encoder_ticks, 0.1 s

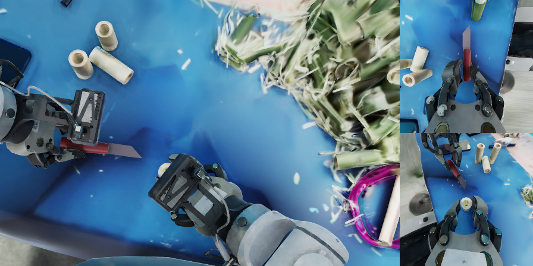R joints -92 -77 58 -106 -85 -29 30, 315 80 64, 39 79 -47, 90 -44 1, 26. L joints 53 -26 -32 -101 54 -47 -23, 331 218 51, 5 -54 -84, -100 -8 -1, 20. Camera 190 8 995, 20 4 -98, 21 -98 0
1006,1169,2705,838,1076,1714,2392,26,2650,1754,1686,900,2665,1514,1783,20

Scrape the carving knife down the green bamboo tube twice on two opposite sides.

1004,1171,2706,840,1077,1714,2399,0,2693,1805,1694,829,2680,1553,1803,0
